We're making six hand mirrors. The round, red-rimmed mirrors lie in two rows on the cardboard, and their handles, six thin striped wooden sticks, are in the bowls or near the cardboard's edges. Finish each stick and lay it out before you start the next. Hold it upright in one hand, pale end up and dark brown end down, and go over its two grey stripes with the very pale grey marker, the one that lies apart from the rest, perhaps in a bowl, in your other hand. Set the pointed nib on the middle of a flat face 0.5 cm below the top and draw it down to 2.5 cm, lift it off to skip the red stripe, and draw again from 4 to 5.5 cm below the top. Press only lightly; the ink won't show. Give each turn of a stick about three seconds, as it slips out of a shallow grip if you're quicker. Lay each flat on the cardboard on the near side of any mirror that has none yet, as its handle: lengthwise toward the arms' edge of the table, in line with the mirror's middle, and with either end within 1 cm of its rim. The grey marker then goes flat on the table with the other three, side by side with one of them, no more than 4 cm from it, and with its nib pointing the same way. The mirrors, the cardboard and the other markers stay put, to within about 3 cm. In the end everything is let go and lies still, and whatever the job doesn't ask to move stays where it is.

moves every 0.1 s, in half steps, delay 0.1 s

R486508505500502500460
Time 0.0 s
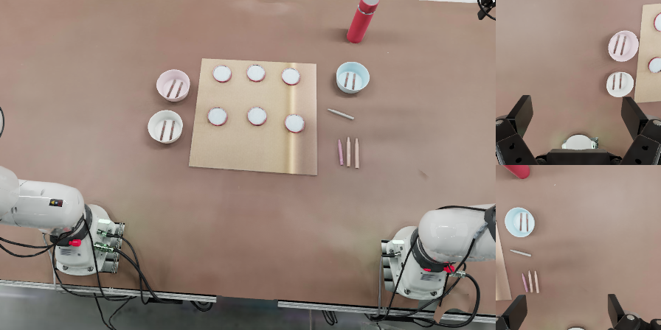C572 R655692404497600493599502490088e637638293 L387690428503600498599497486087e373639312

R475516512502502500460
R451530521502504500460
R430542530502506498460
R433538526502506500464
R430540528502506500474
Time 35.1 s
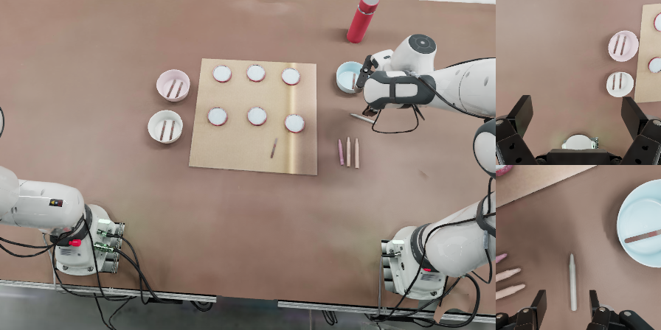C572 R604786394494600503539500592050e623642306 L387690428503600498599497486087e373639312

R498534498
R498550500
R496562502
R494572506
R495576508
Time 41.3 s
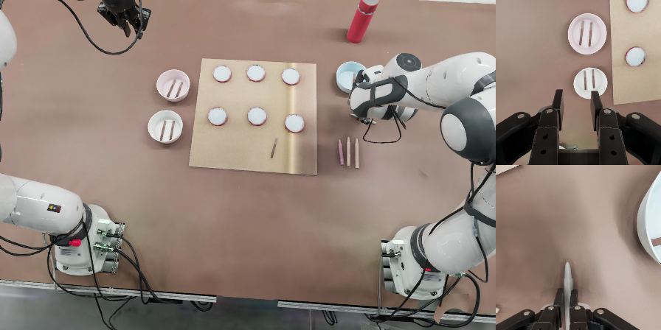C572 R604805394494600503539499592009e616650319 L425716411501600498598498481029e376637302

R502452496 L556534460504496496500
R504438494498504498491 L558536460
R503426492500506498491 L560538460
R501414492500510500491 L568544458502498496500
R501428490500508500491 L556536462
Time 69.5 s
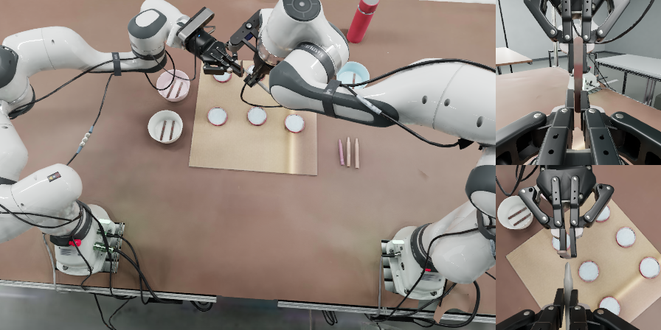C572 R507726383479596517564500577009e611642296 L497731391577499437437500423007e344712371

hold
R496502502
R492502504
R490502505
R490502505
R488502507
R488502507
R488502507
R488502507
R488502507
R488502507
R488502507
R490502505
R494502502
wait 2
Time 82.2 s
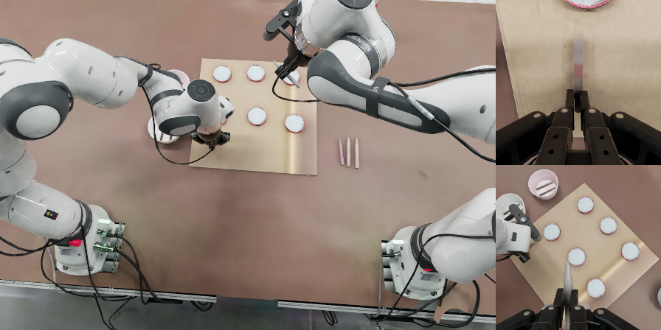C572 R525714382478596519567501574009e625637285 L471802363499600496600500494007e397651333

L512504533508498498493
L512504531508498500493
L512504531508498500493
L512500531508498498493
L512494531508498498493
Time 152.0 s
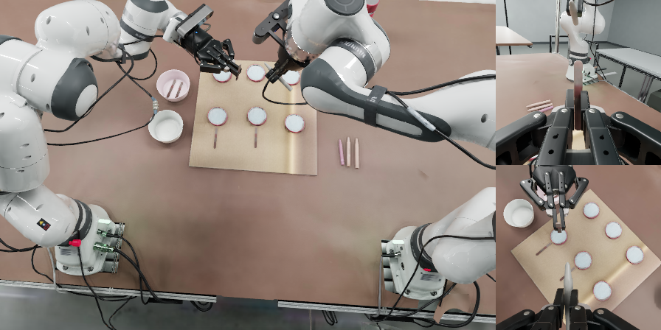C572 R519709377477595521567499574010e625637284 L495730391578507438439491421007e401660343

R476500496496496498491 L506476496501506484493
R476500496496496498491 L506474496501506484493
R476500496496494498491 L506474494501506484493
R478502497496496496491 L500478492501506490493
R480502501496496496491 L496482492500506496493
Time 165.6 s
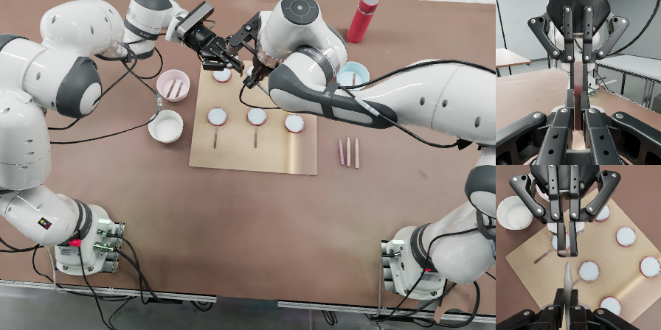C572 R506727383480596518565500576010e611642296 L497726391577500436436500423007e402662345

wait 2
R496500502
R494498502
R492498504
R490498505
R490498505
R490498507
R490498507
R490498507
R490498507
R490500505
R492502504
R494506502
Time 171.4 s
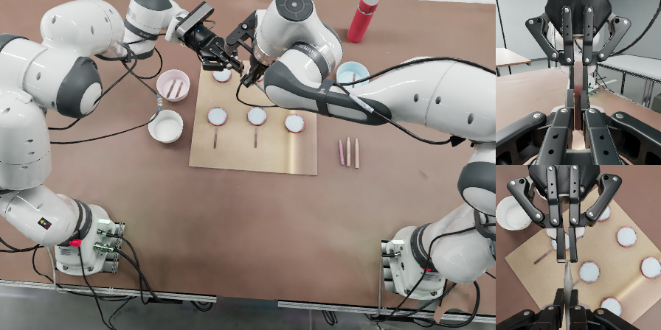C572 R505728384481597516565500576010e609643298 L497726391577500436436500423007e402662345

R498514502498500500491
R498512502
R496510502
R496508502
R496506502
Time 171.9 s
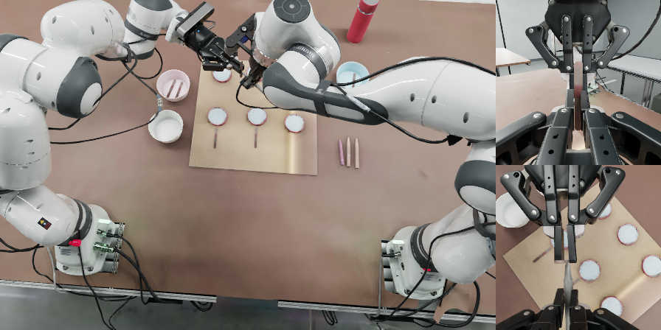C572 R505731384482597515565500576010e608643299 L497726391576500436436500424007e402662345

R496504502
R502504498
R509502491
R533500482
R554498471
R583490481502502500491
R604480494502504502491
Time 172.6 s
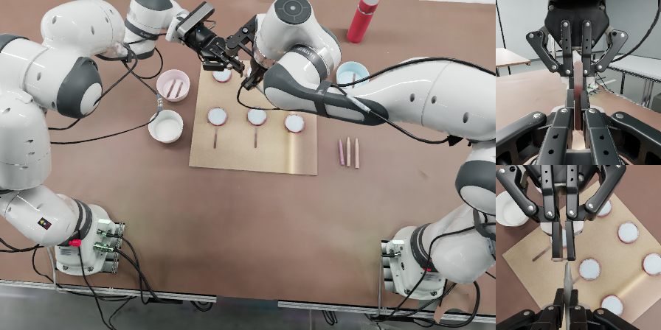C572 R507732383482597515565500576010e609643298 L497726391576500435435500424007e402662345

R613472505502506502491
R613470517502506504491
R610472523502506504491
R606474525502504502491
R581482513
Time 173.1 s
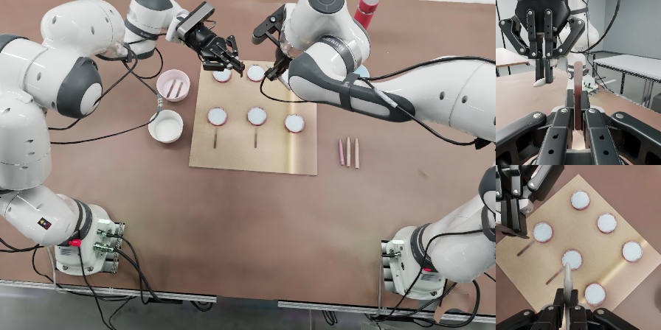C572 R523727389483597517570500571010e617640294 L497726391576500435435500424007e402662345

R579482513502502502491
R581480513
R591478520500502502491
R579482511
R583480511500502502491
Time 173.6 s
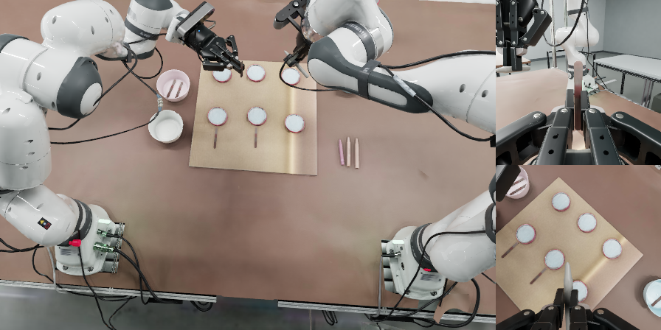C572 R535723397483597520573499568010e621639292 L497726391576500435435500424007e402662345

R585478513500502502491
R591476516500504502491
R577482507
R579480509498502502491
R577480509498502502491
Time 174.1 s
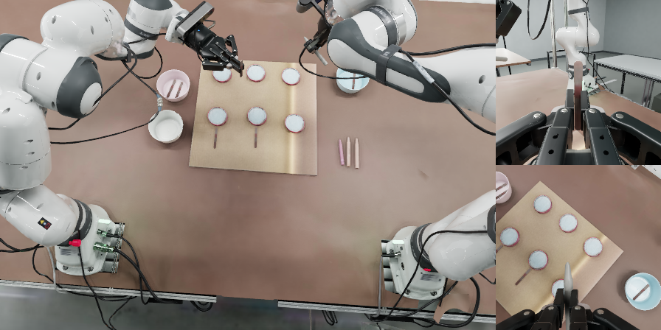C572 R548720405483596522576499565010e624638292 L497726391577500436436500423007e402662345

R579480511
R573480509500500502491
R563480506500502502491
R552482501
R544484497498502502491
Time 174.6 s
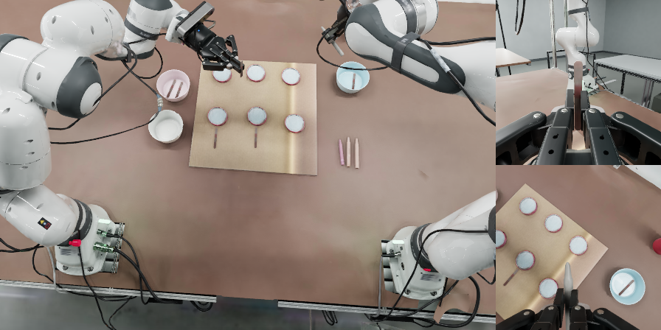C572 R559717411483596523579499561010e627638291 L497726391576500436436500424007e402662345

R538486494
R534488494
R530488492500500502491
R530488492
R530488492500502502491
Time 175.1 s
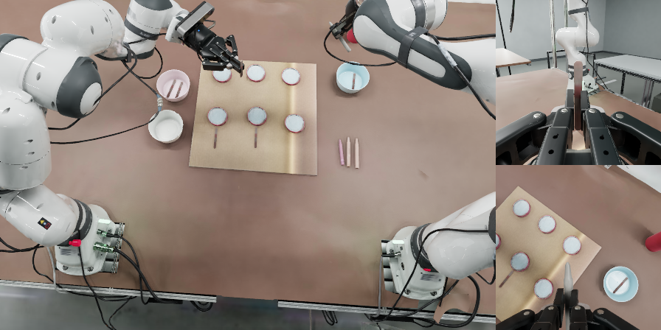C572 R563716413484596523581499559010e628638291 L497726391576500436436500424007e402662345

R530488492
R525490490
R519490487
R515492485
R513492483
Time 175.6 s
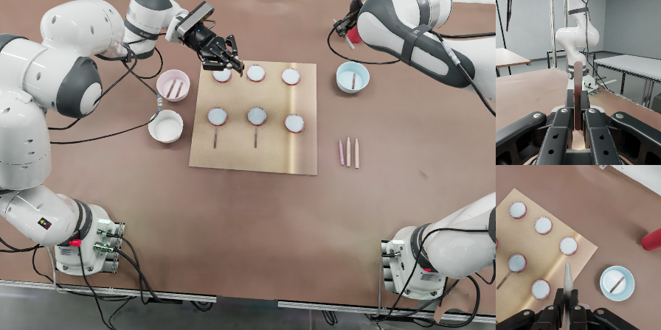C572 R566715414484596524582499558010e628638291 L497726391576500436436500424007e402662345

R513494483
R513494483
R513494483
R511498483
R507502486
R503504490
R500504496
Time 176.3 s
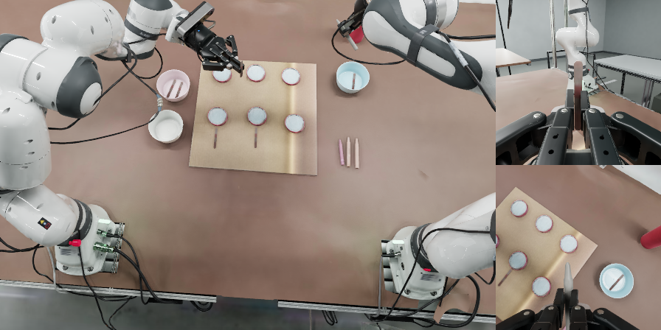C572 R568713413483596524581500558010e630637289 L497726391576500436436500424007e402662345

R496504500
R496502504
R496500504
R496500506
R498500506
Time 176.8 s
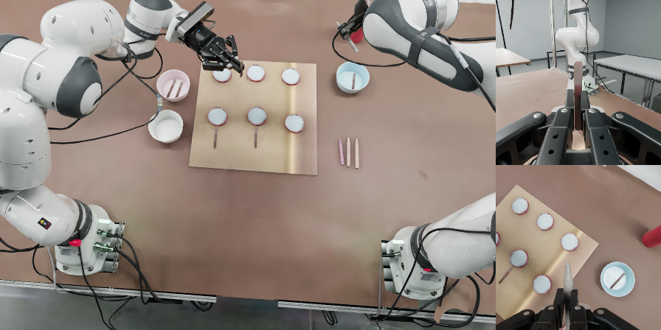C572 R568714412483596523581500559010e630637288 L497726391576500436436500424007e402662345

R498500506
R498500506
R498500506
R498500504
R498502504
R498502504
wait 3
L506506496496498506493
L510512493495498514493
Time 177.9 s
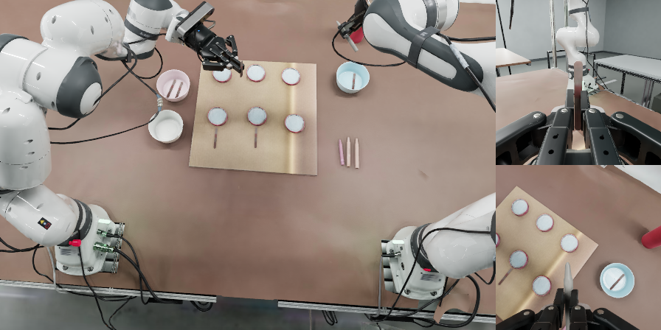C572 R568714412483596524581500558010e630637288 L497726391577500436436500423007e402662345

L519526487492498527493
L527534480492500535493
L530540472491500545493
L532544466491500551493
L528546466491498555493
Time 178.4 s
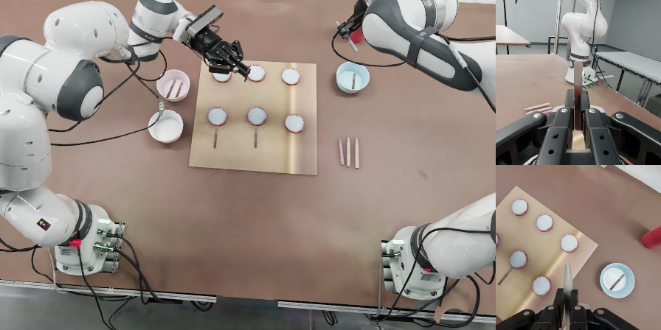C572 R567714412483596524581500558010e630637289 L502731391578509438439483422007e403662343

L526546466491496555493
L522546469489492555493
L520546471489490555493
L518548471491490555493
L518548473491488555493
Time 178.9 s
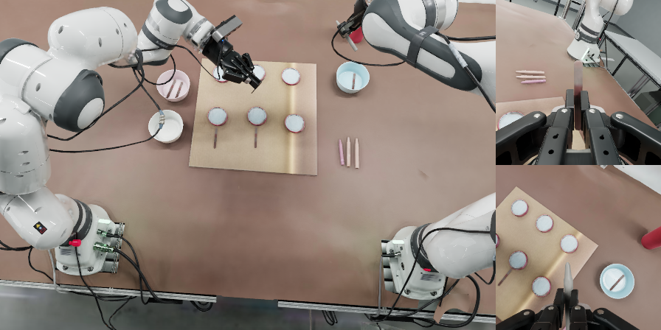C572 R567714413483596524581500558010e630637289 L509740386575529440454457422007e406659338

L518548473493488555493
L518548475493486555493
L518546475493484555493
L519546477493482553493
L519546477495480550493
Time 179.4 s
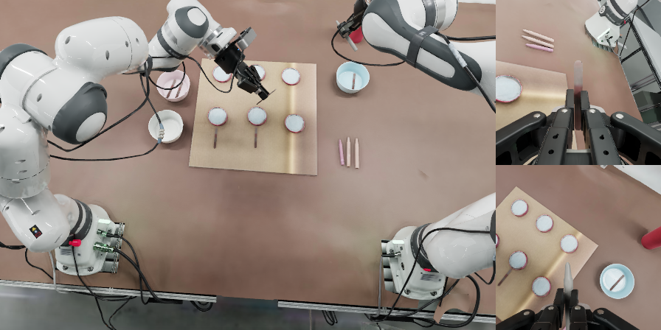C572 R567714413483596524581500558010e630637289 L516749382568549445481440422007e410657332

L519546479497478550493
L519546479497476550493
L519546479497476550493
L519546481499474548493
L519546483499474548493
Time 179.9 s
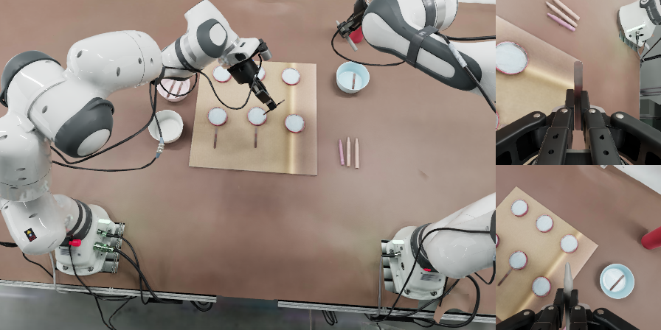C572 R567714413483596524581500558010e630637289 L521757378560564453511435425007e414657327

L521548485501472548493
L523552487501470546493
L527556490503470546493
L532558492505470546493
L534558496507468544493
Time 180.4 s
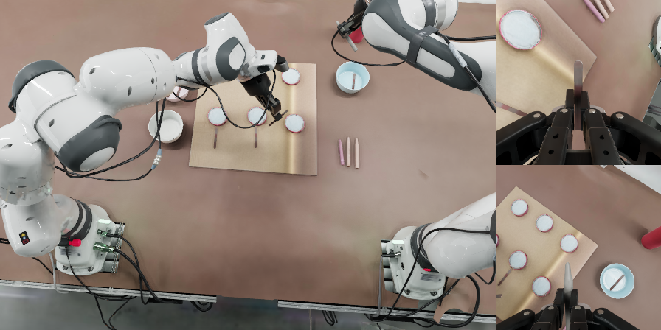C572 R567714413483596524581500558010e630637289 L526765372547580463548441435007e419658321

L538556498509466544493
L540556500511466541493
L540554500511466541493
L540554502512464539493
L540554504514464539493
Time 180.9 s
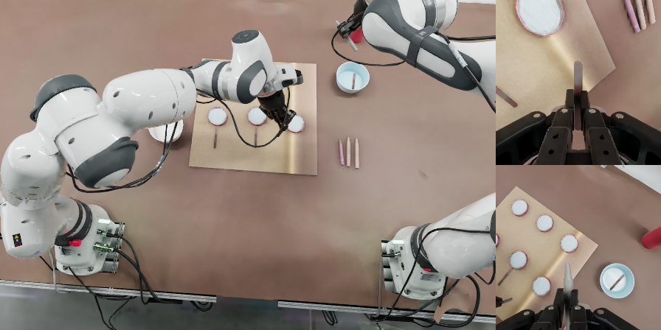C572 R567714412483596524581500558010e630637289 L531774368533590473576458450007e427663315

L540554504516464539493
L540554502518464539493
L540556502520462537493
L536556502520462537493
L530558504520464537493
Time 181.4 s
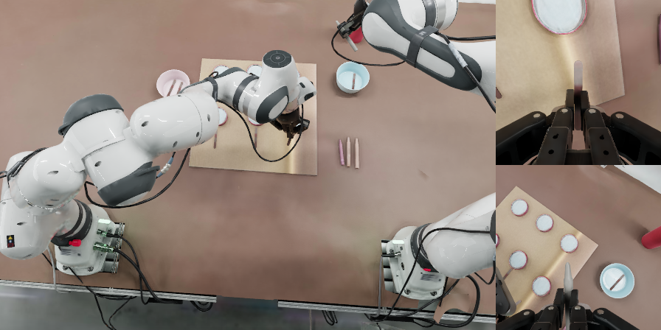C572 R567714412483596524581500558010e630637289 L538783365519597486594478473007e436671309

L524558506522464537493
L521560511520470531493
L519562513520478527493
L511558515515488519493
L507552516513496515493
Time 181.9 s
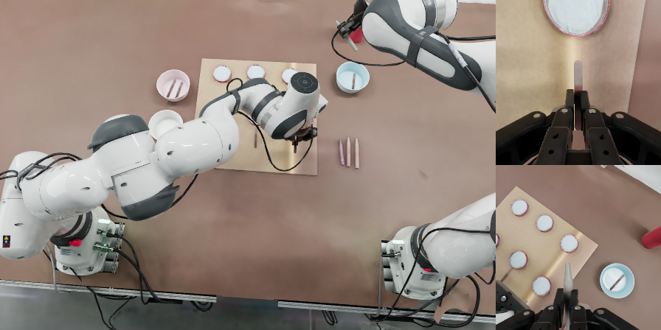C572 R567714412483596524581500558010e630637289 L542794363506600496600494495007e444683305

L501540516511502513493
L501524514509504509493
L501518514507506510493
L501516512506504508493
L501518512506504508493
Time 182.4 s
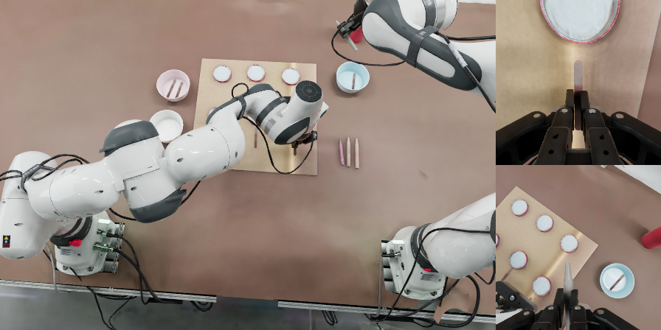C572 R567714412483596524581500558010e630637289 L542801364503600498600497497007e447689305

L501520512506504508493
L503522510506506506493
L505524510506506506493
L505518510506506506493
L507514510506506504493
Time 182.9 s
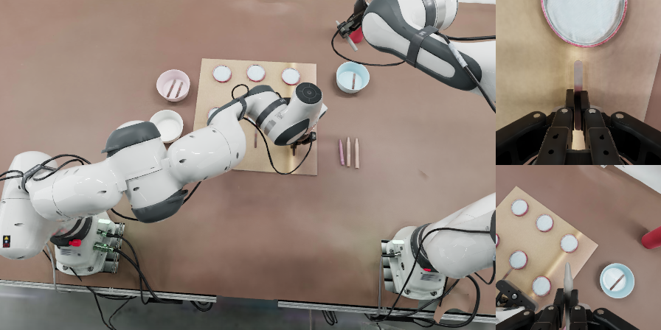C572 R567714412483596524581500558010e630637289 L542804365501600498600499497007e447691305

L509508509504504504493
L509506509504504504493
L508506507504504504493
L506506506504504504493
L504506504504504506493
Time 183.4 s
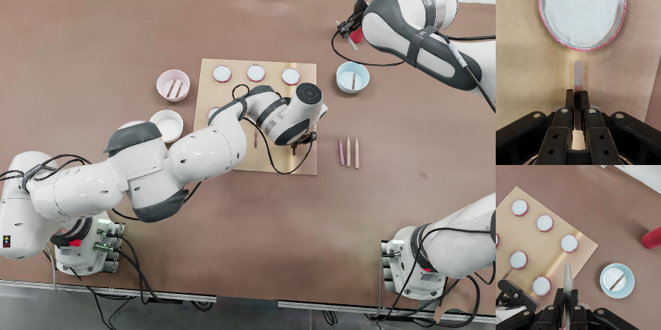C572 R567714412483596524581500558010e630637289 L542804365502600499600498497007e448692306

L500504504504504506493
L496502504502502506493
L494498504
L494496502
L496496500
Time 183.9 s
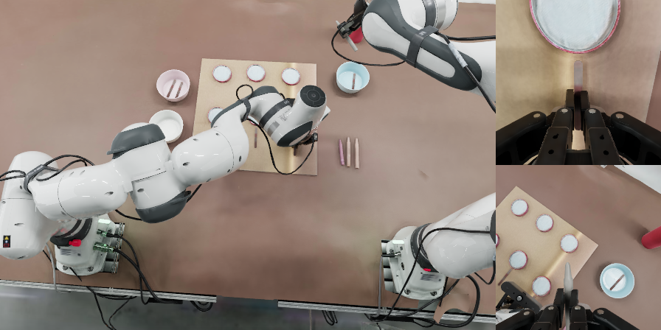C572 R567714412483596524581500558010e630637289 L543805366500600501600500495007e449694306

L496496498
L498498498
hold
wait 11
L498498498500500498514
L498498498500500498513
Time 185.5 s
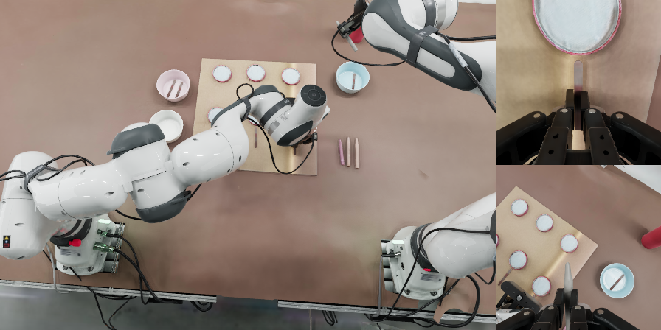C572 R567714413483596524581500558010e630637289 L543805366499600501600501495007e449694306

L498500498500500500513
hold
hold
hold
hold
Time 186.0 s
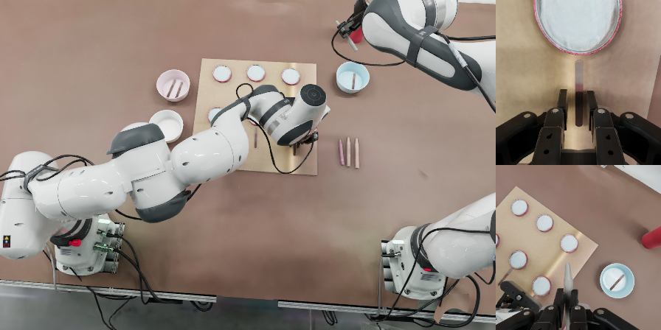C572 R567714413483596524581500558010e630637289 L543805366499600501600501496020e449694306

hold
hold
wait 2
L500490502
L500480502
L500454502
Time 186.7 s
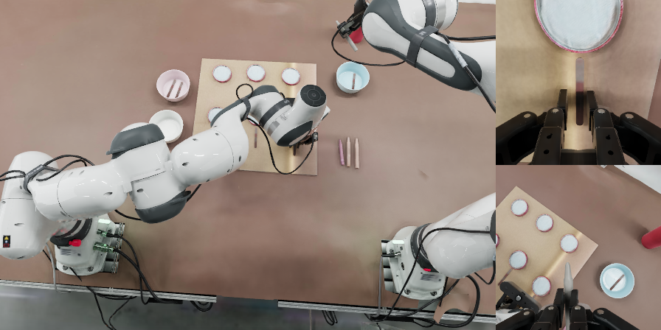C572 R567714413483596524581500558010e630637289 L543805366499600501600501496020e448693306

L498430500
L475404510500502500500
L449388519498504502500
L424410531
L406440536496506502500
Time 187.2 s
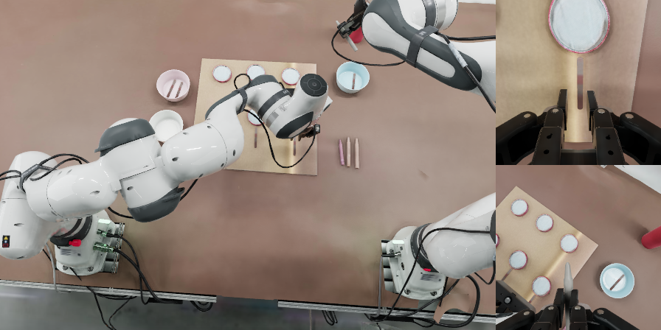C572 R567714413483596524581500558010e630637289 L541791368501600502600500495020e445686305

L398470536498506502500
L425490525498506500500
L432498526500506500500
L434498530502508498500
L424494541504508498500
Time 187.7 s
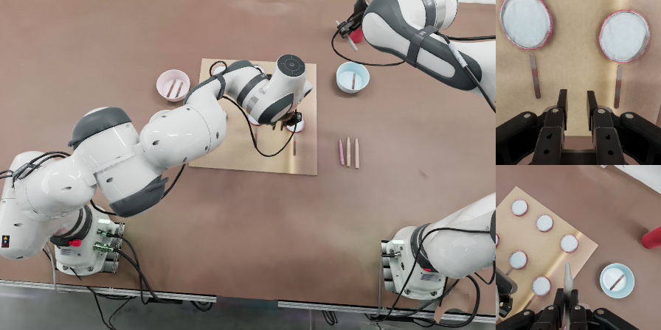C572 R567714413483596524581500558010e630637289 L525785374499600499600501493020e439673305

L444492534504506498500
L440488534502506498500
L436486538502506498500
L427486547502506496500
L444486540502506496500e469468514
